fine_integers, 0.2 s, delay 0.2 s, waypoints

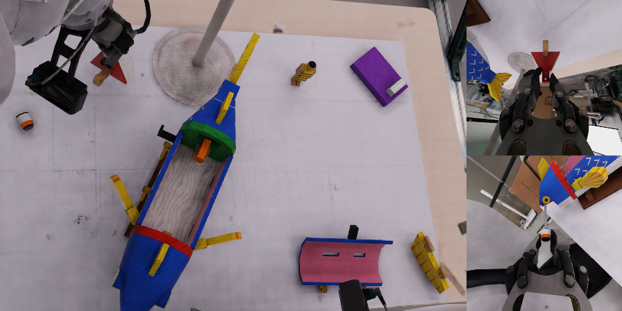R 94 -44 119, 29 94 -16, 65 -32 -69, 18. L 521 149 115, 12 -28 -95, 59 79 -16, 14. Camera 147 199 852, 26 -28 -92, -8 -96 27
9416,-4406,11946,-17461,-4425,-7983,1842,52051,14866,11451,8912,27864,-3414,1367

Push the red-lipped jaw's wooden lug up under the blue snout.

9453,-4416,11956,-17456,-4422,-7992,0,51425,15402,12062,7099,28508,-5048,0
